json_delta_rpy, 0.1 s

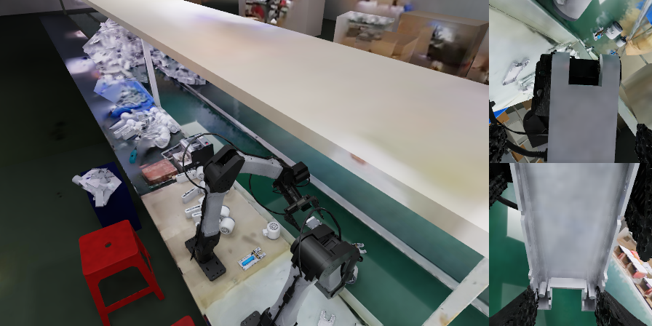R 358 -38 133, 43 90 -5, 72 -31 62, 40. L 330 -16 167, -3 -89 -45, 75 -32 58, 89. Camera -238 -383 931, 47 63 -61, 80 -60 0

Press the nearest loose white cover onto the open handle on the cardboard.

{"right": {"grip": 0.00}, "left": {"position": {"x": 0.0, "y": 0.0, "z": -0.4}, "grip": 0.93}}
